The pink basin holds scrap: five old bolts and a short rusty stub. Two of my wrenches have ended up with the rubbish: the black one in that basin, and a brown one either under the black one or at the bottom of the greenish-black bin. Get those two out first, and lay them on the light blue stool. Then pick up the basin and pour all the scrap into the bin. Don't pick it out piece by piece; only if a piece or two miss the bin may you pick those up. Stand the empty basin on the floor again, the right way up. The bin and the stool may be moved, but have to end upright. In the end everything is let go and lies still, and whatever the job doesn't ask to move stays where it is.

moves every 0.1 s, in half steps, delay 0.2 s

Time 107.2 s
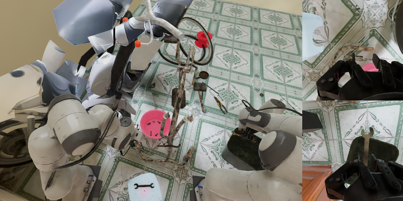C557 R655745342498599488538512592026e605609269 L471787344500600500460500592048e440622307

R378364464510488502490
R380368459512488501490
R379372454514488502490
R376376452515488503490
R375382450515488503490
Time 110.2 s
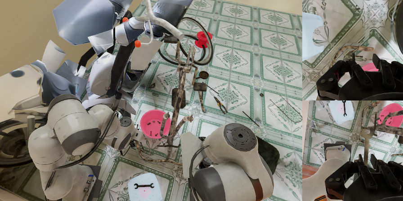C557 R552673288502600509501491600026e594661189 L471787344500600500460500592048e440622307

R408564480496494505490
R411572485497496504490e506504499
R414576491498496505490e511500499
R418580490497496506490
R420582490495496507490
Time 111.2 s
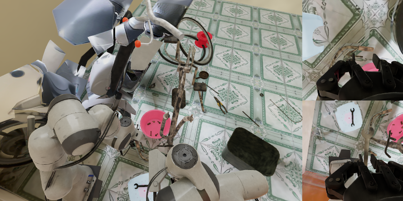C557 R528697281503600505499496600026e595664188 L471787344500600500460500592048e440622307

R435594484495498507490
R437594483495498507490
R442594483495498507490
R443594482495498507490
R445596481495498507490
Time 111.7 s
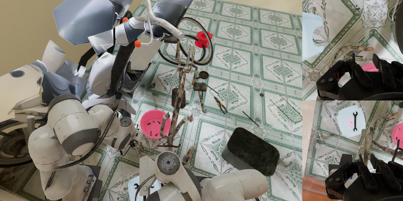C557 R520714278503600503498497600026e595665188 L471787344500600500460500592048e440622307

R446596478497498506490
R450598477497498506490
R451596476497498506490e496490505
R453596475497500508490e495490503
R453598475496500509490
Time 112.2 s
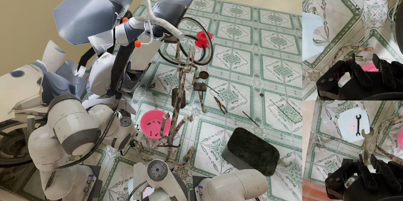C557 R513731274504600502497498600026e594667187 L471787344500600500460500592048e440622307

R455598474496500509490
R458598475496500509490
R459598474497500506490
R459596476497500506490
R457596477497500506490
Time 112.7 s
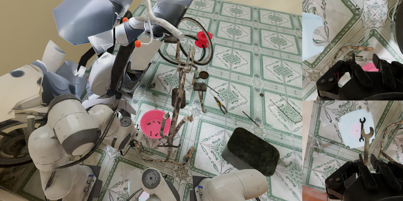C557 R508748270503600501496499600026e592669187 L471787344500600500460500592048e440622307

R452598477497502506490
R452598477497502506490
R452598477497502506490
R452600477497502508490
R452600477497502508490
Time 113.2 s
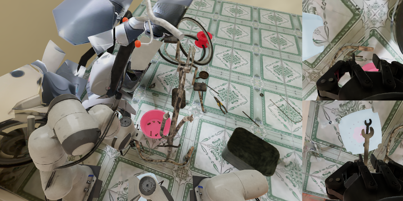C557 R505766265504600501496499600026e589673186 L471787344500600500460500592048e440622307

R456600480497502508490e453520504
R459596483499502507490e453522504
R461588486499502507490
R463574490499502507490
R465562493497502508490
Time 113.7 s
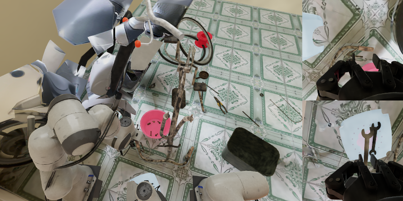C557 R501783261503600501496499600026e584677186 L471787344500600500460500592048e440622307

R467552497499502507490
R468546499499500507490
R470540500500500509490
R471536501500500509490
R474532502500500509490
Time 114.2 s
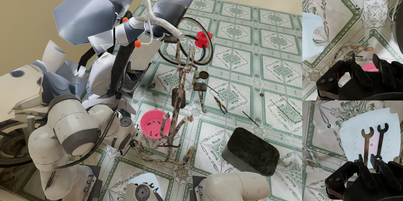C557 R500793259504600500497500600026e580681186 L471787344500600500460500592048e440622307

R474530502500500509490
R474528502499500507490
R474528502499500507490e476504506
R474524502499500507490e476500506
R474518502500500509490
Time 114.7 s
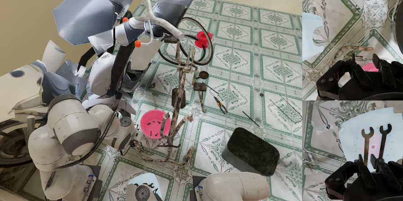C557 R500797259504600500497500600026e579683186 L471787344500600500460500592048e440622307

R475514499498500510490
R477510499497500508490
R478508498497500508490
R478508498497500508490
R483508498498500505490
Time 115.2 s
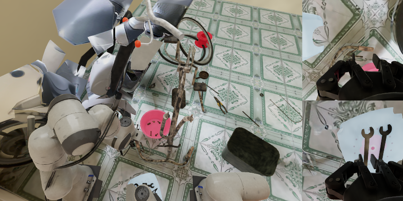C557 R499799260503600501497499600026e578683186 L471787344500600500460500592048e440622307

R489506497
R495502498
hold
hold
R501498497
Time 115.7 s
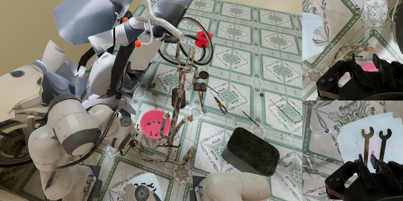C557 R496800260501600501497499600026e576683187 L471787344500600500460500592048e440622307

R503498496
R503498496
R503498496
hold
hold
hold
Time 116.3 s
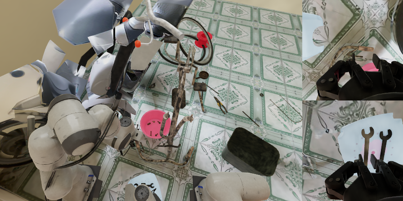C557 R496800259500600500497500600026e576683187 L471787344500600500460500592048e440622307

hold
R504498503
R504514503
R504526503
R501534502
R496530502
R492528502
R488526504e482510505
